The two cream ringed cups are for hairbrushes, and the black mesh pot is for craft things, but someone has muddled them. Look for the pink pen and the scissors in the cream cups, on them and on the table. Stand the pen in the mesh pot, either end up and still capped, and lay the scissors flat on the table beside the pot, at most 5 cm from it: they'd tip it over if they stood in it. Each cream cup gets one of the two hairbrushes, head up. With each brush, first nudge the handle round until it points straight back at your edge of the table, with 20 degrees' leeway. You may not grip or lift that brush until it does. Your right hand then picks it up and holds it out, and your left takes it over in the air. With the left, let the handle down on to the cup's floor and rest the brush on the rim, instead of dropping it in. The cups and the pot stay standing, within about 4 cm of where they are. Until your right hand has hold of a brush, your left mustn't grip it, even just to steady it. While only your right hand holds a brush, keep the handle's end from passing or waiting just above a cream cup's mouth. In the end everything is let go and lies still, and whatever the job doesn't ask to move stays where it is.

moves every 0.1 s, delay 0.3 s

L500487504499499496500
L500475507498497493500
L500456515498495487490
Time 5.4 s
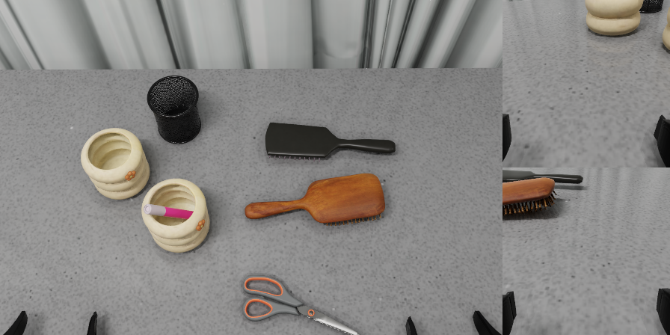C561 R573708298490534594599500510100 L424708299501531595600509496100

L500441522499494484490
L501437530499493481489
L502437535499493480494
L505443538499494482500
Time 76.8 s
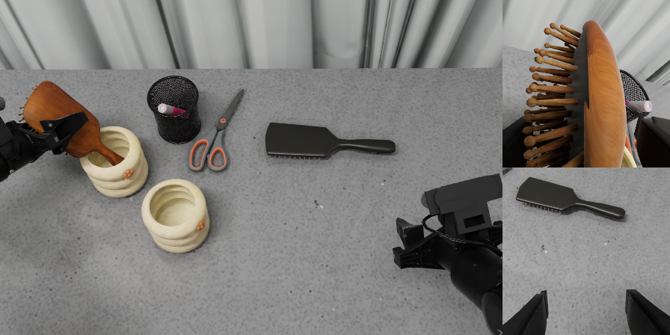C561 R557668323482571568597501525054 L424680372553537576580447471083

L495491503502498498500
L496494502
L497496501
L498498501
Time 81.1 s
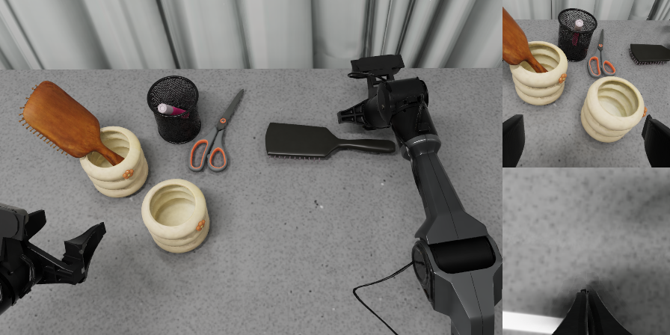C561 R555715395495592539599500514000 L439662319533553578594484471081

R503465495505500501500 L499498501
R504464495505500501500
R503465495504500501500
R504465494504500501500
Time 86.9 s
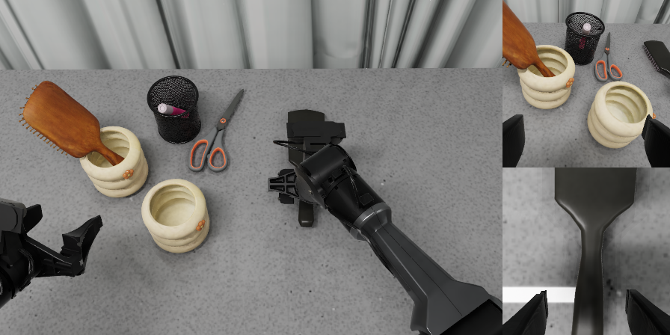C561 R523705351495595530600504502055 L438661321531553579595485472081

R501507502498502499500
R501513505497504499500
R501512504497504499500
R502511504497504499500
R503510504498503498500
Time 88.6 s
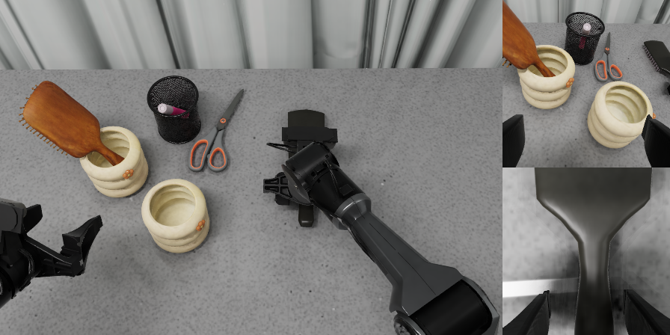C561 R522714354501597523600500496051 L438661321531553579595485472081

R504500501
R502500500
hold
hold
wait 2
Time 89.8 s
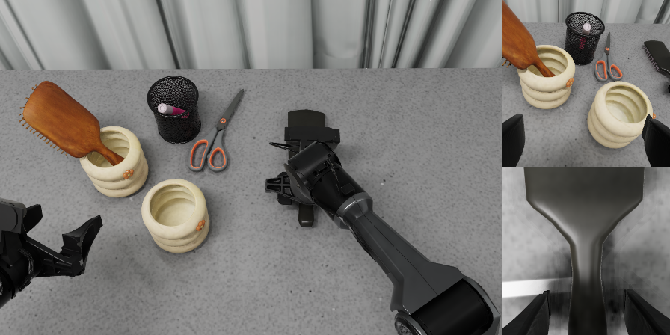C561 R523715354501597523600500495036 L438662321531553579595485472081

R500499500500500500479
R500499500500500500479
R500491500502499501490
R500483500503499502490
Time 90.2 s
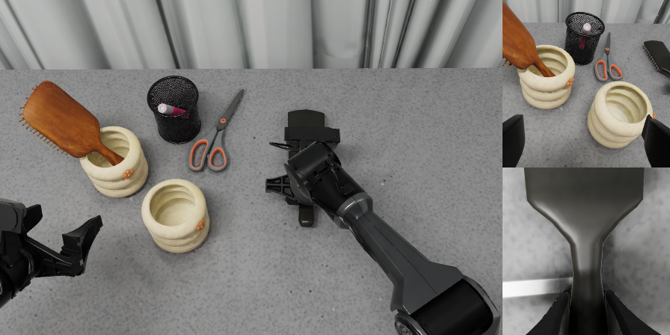C561 R523715354501597523600500495023 L438662321531553579595485472081

R499473499505497504490
R498466499507495506490
R495465495507490507490
R492468492506486508490
R489472490507481510490
R486473490508479511490
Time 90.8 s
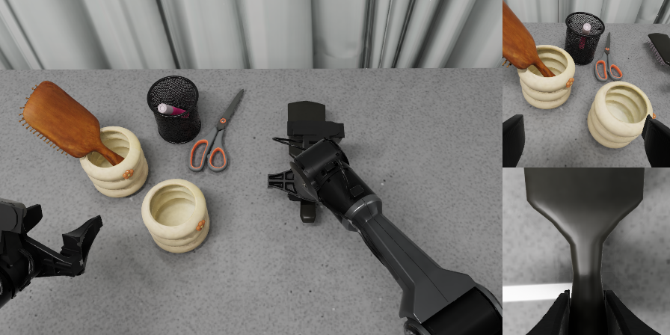C561 R523706353497596528600504499023 L438662321531553579595485472081

R485472490509478511490 L508493505500502496500
R484471490511478511490 L517486510500504492500
R485471490512479511490 L526479515499506487500
R486472491512481511490 L533474516499507484500
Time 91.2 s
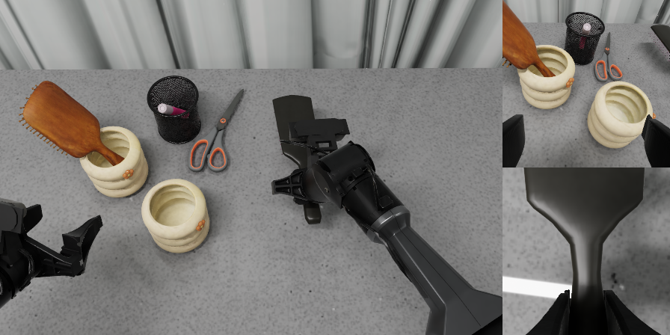C561 R522699349482594530597513519023 L438661321532553579595485472081

R487476495511485510490 L529476514499506486500
R487475496512487510490 L531476512499507485500
R487474496513487510490 L533475513498507485500
R487475497512488509490 L532475510499507486500
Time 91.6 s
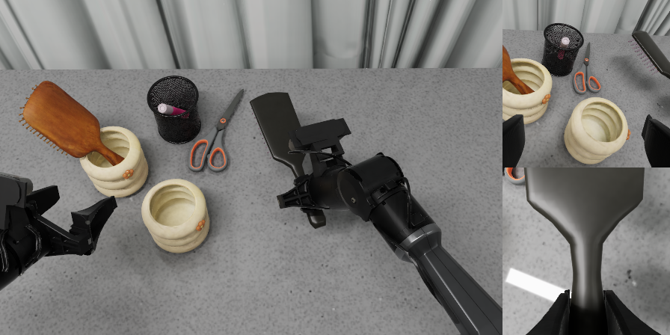C561 R520691344468589533590517540023 L446655327543550575590472466081

R488471495515487510490 L537472510497508484500
R488468494517486511490 L543469511497509482500
R489465494519487511490 L546468509496510481500
R490465495519488511490 L545470506495509481500
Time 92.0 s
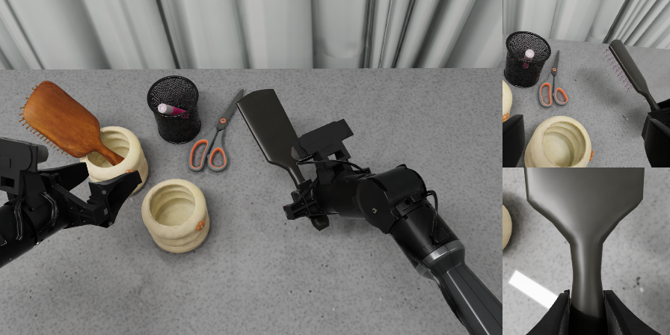C561 R519685341458583537582517554023 L456649332555545570583459462081

R491470498516492510490 L536474503497507485500
R492473499515493509490 L533476500497507486500
R493475500514495509490 L529478498498506488500
R494476501513496509490 L527479496498506488500
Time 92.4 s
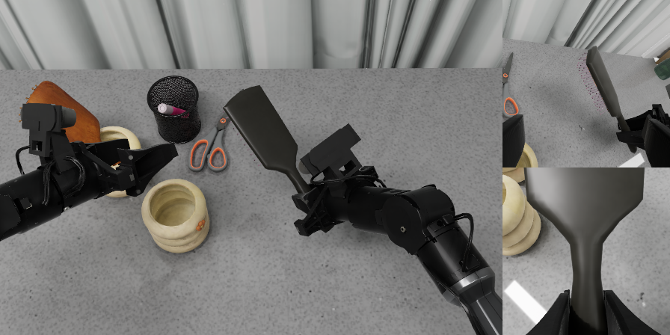C561 R518677336447573543572511569023 L470643337569539561570442458081

R493478503512497509490 L523480495499505490500
R493482506509499508490 L516482494500503492500
R493484507508500508490 L513482493501503493500
R494485507506500508490 L512483492501503493500
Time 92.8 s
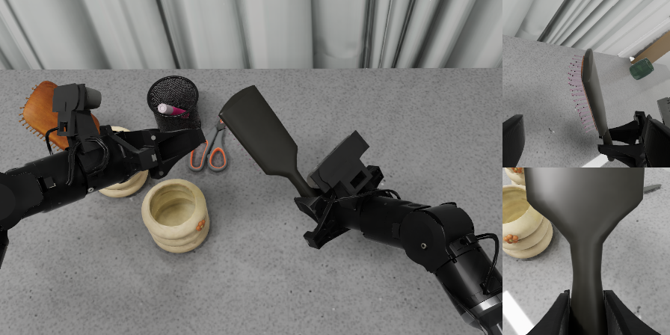C561 R519672333442566547566504575023 L478640340576535555561433458081

R495485507506500508490 L512483491502503493500
R495485507506500508490 L512484491502503493500
R495485507506501507490 L511483491502503494500
R494485507506501507490 L511483490502503494500
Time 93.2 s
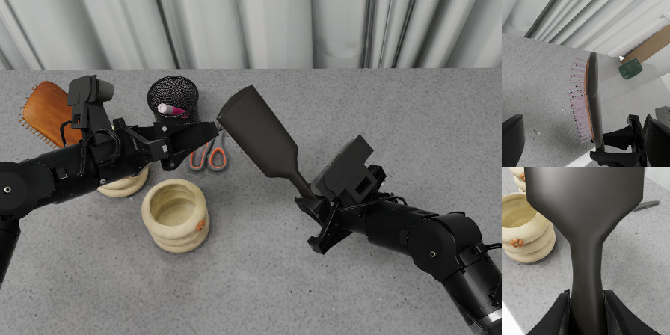C561 R519670333440563549563501577023 L482640341578533552558430458081

R494487507505501508490 L509483490502503495500
R494489508503502507490 L506484489502502495500
R493491509502502507490 L504484489503501496500
R494491510501503507490 L503484488503501496500
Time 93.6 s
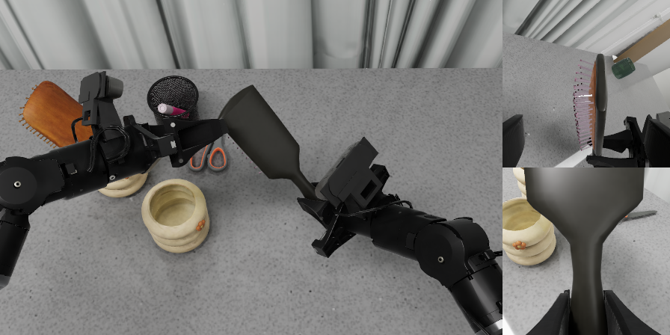C561 R519668332438560551562497579023 L484639341580532550555427458081

R494491510501503507490 L502484488503501497500
R494491510501503507490 L501485488503501497500
R494492509501502507490 L502485488503501497500
R495495506500501505490 L501486489503501497500
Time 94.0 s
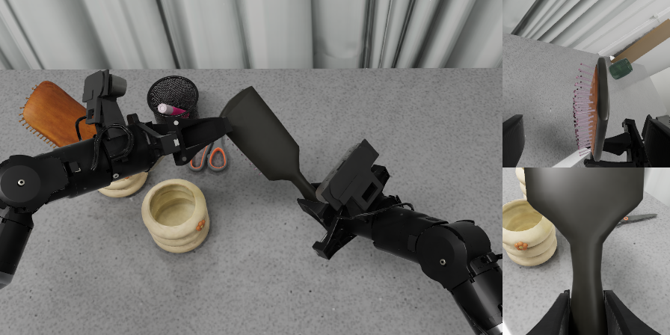C561 R519667332438559552562497579023 L485639341581531550554427458081

R497498504 L500489491502501498500
R499500503 L499494494
L500499497
hold
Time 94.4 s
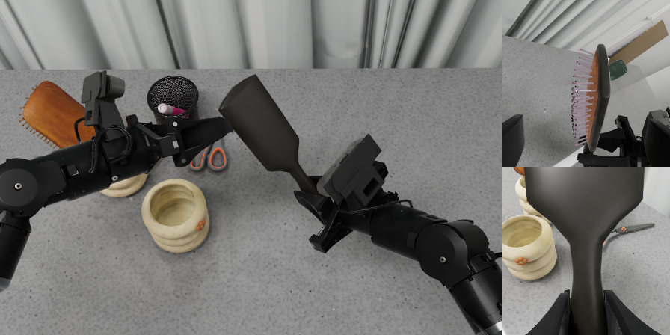C561 R517665333435555553564500577023 L486636339582528550552426457081

hold
hold
hold
hold
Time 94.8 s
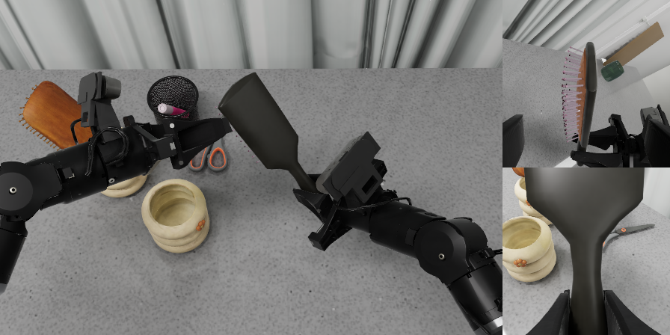C561 R517665334435555553563500577023 L485635339582527551551426456081

L509504505
L518507510
L526510517500499500486
L525510522501497501486
L522508521501497501493
L514504516502497501500
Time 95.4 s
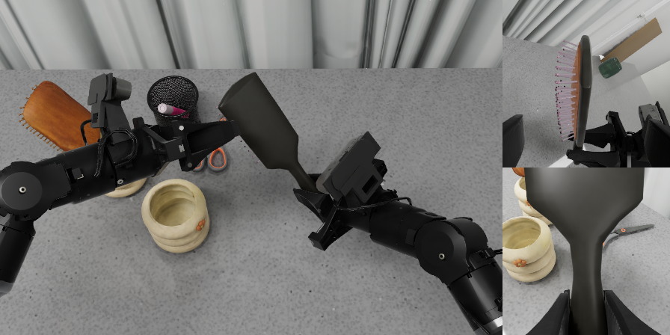C561 R517665334435555553563500577023 L491637339583527548550426456074

L511502513502498500487
L509500512502498500487
L509500512502498500493
L508499511502498500500
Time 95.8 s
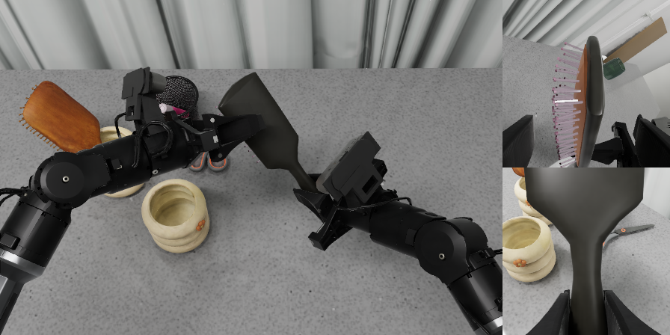C561 R517665334435555553563500577023 L497640343583528549551426457062

L506499510502498501500
L504497508503498501500
L503497508503498501500
L504497508503498500500
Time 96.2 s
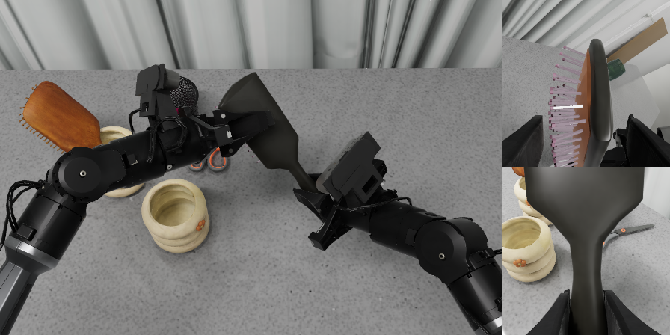C561 R517665334435555553563500577023 L501641346583528549551425457056

L504497508503498500500
L502496507503498500460
L500495505503498500460
L498493504503498500460
